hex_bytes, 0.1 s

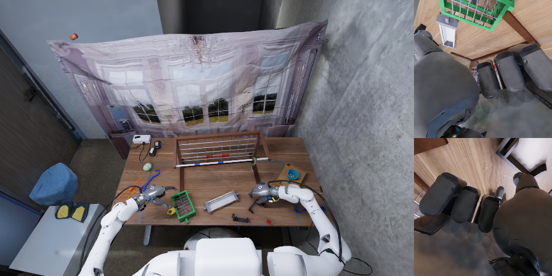R 281 1269 510, 1 100 0, 70 0 -72, 26, tips -49 -150 230, -48 -183 232, -17 -147 130, 6 -146 128, 25 -145 122. L -242 1138 467, 41 91 -6, 15 0 99, 94, tips -92 114 217, -97 227 213, -37 148 124, -17 150 124, 3 154 118. Camera 1346, -2 77 63, 100 3 0

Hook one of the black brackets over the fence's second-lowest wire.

7FB8048D07FA7FB7F9B32800800800800800800800800800800800800800800800800800800800800800000800800800800800800800800800800800800800800800
